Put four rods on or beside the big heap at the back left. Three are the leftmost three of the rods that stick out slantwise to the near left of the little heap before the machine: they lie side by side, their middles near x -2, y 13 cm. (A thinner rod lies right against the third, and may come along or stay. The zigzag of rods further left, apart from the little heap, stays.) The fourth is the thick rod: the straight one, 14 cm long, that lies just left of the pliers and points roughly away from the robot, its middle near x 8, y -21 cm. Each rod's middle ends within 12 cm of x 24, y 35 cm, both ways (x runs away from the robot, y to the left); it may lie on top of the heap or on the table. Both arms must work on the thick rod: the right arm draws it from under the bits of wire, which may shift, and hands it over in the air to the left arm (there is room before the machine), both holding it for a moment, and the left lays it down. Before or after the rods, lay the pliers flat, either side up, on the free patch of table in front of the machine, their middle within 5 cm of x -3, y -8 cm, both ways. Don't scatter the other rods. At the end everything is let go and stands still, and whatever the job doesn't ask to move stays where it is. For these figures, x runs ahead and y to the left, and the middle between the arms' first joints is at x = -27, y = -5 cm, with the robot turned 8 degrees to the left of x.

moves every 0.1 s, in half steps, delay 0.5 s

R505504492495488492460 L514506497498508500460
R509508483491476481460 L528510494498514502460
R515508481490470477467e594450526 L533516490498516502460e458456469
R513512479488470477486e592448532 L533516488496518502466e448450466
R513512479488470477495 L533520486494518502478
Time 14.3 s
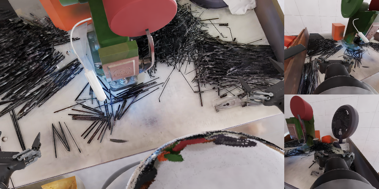C575 R575706329453527584587498550103e597664179 L418709285505559581600497496104e465672149

R513512479488472477500 L535516490496518502489
R515512481488472477500 L533518490496518502500
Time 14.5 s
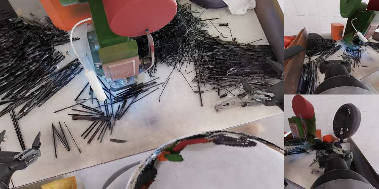C575 R575706328449531580584496555084e602663180 L420710285508559581600497493084e464671148

R515510479488470477500 L533516490496518502500e463470487
R517510479488470477500 L533516488498516502500e463470487
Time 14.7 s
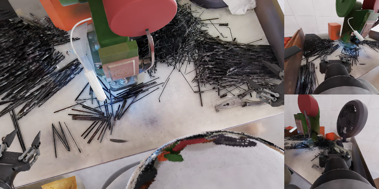C575 R577707326443538573576492564063e611658183 L424711284512559580599498487058e460668146

R515510481490472477500 L533516488496518502500
R515510481490472477500 L533518488496518502500
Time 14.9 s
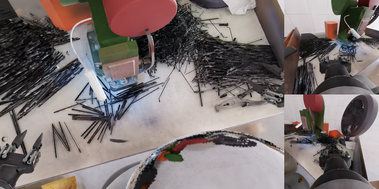C575 R577708324439546565568489572061e618654187 L427712283517560578598498480043e456665144

R515510479488470477500 L533516490498518502500
R515510481488470477500 L535516488496516502500
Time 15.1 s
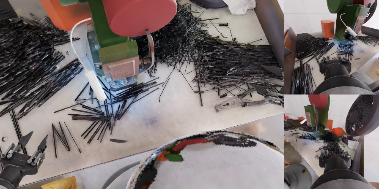C575 R578709322437552558562488578061e623651190 L430713283520561576597499475042e454663144

R515510481488472477500 L533516490496516502500
R515510481488472477500 L535514490496518502500
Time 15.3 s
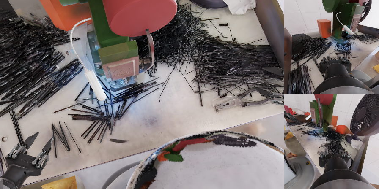C575 R580710320436559548551486585061e629647195 L433715282524562575595500469042e451660142

R515508481489470479500 L533514490496518502500
R515508483489472481500 L531512492498516502500
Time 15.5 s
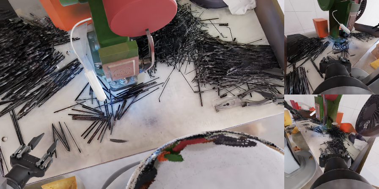C575 R581711317436568537538486591061e635643201 L438717280530563572592500462042e447659142

R513506485491478483500 L526512494498514502500
R509506489493482485500 L520510493498512500500
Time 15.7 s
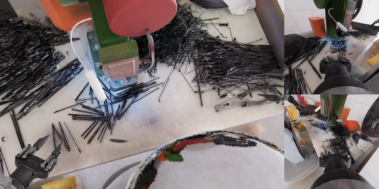C575 R583712315439574527527488596061e640639207 L441718279533564569590500456042e444658142

R505504492497490492500 L510504497500506500500
R504502494496492494500e510472523 L508504499500504500500
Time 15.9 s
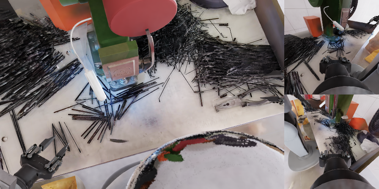C575 R584713314442579519518489598061e643637211 L444719279536565567588500452042e442657142

R505504490494492494500e510468525 L510504497498506500500
R505504492497490492500 L510506497498506502500
